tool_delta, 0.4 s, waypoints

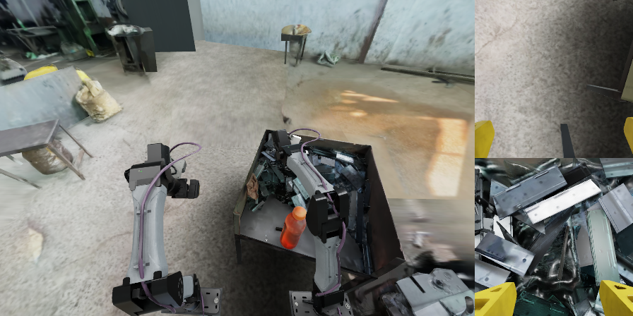R 232 637 640, 38 67 64, 86 2 -52, 60. L -219 551 386, 1 90 44, 100 0 -2, 94. Camera 845, -2 71 71, 100 2 0

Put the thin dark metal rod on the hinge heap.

R491503504497498498500 L500500500
